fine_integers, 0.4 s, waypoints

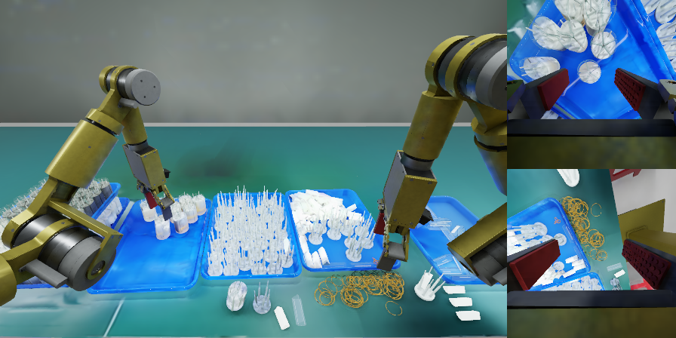R 384 -256 151, 0 0 -100, -94 33 0, 83. L 568 261 93, 4 -3 -100, -64 -77 0, 65. Base. Camera 54 0 543, 85 0 -52, 0 -100 0
38362,-25559,15070,18155,-25613,46,8300,56769,26143,9256,29360,-10654,695,6502,0,0,0

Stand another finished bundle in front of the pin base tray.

38380,-25545,15110,18152,-25619,25,8300,56583,26837,7793,29325,-10717,802,6706,-2,0,-9
